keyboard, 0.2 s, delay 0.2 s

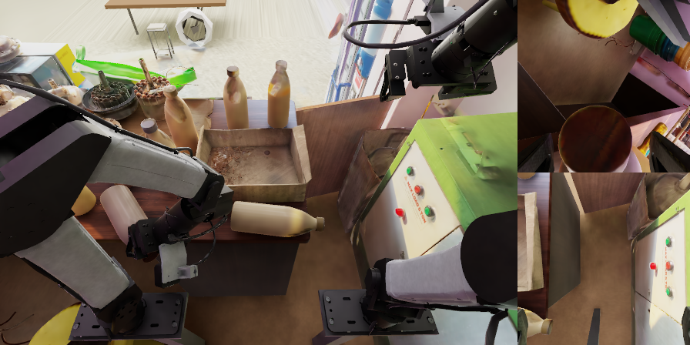R 258 257 373, -1 88 47, 100 0 2, 98. L -255 533 218, -70 71 -10, -59 -65 -49, 62. Camera 568, -1 78 62, 100 2 0

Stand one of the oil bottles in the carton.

L> w1 q1 x40
